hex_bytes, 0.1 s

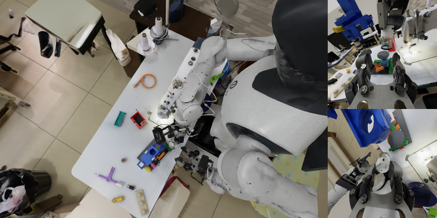R 50 784 34, -19 85 -50, -32 43 85, 37. L 83 838 -29, -82 -12 56, 49 34 80, 54. Camera 1017, 0 97 24, 100 0 0

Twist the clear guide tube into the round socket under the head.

800800800800800800FFF80D82A7F982284F82F8C2
